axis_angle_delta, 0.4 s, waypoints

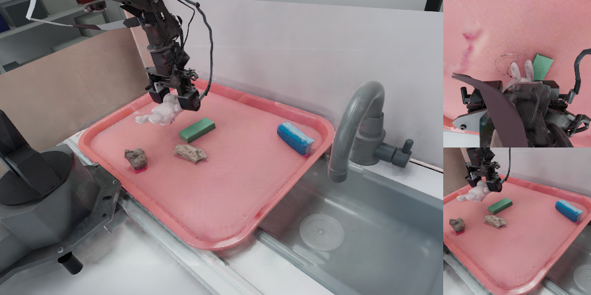R 241 32 68, 0 -1 -100, 19 -98 1, 37. Camera 4 -359 316, 49 60 -64, 68 -72 -16

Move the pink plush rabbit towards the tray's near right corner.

position: -2.0 -7.4 0.3; rotation: 0.02 0.00 1.00 24.0; gripper: 0.0
